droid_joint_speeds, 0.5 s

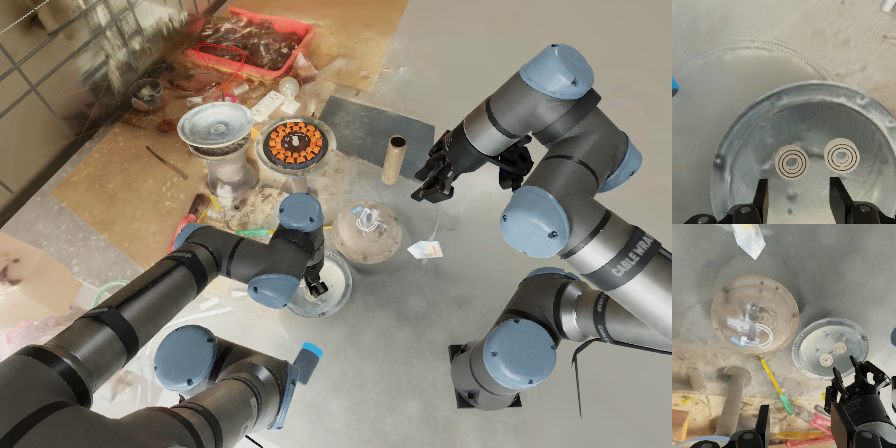R joints -41 -52 -119 -78 100 155, 272 -126 363, 11 39 -91, -97 26 0, 45. L joints -110 -67 -147 -57 90 221, 199 92 78, 0 0 -100, 87 49 0, 45. Camera -181 44 973, 52 -2 -85, -1 -100 1

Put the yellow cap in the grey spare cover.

[0.00, 0.00, 0.00, 0.00, 0.00, 0.00, 0.49, 0.73, 0.14, -0.09, -0.05, 0.00, 1.58, 0.71]
